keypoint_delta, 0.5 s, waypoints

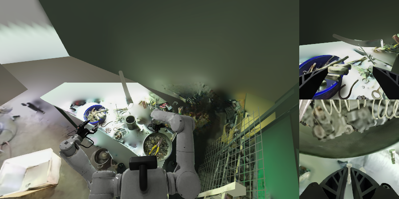R 56 1121 556, 0 100 0, -100 0 8, 4. L -474 935 529, 30 27 91, 95 -1 -31, 90. Camera 1147, -1 77 64, 100 1 0

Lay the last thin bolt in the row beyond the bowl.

R500489500497499501506499496
